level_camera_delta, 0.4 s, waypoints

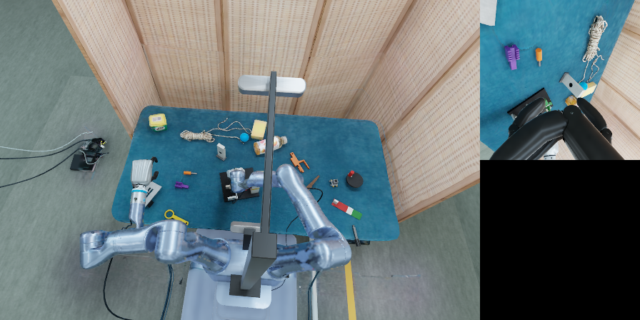R -16 1227 500, -40 76 -51, -14 50 85, 32, tips -31 98 112, -52 123 135, -52 87 95, -55 85 65, -70 83 53. L -346 1077 538, 51 70 49, 0 -57 82, 38, tips 23 97 119, 45 124 139, 38 76 82, 48 74 63, 62 70 51. Camera 1297, 2 88 47, 100 -2 0

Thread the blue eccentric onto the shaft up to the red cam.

R512500502500500500469t499499501 L500501500500500500506t500500500i500499500l500500500
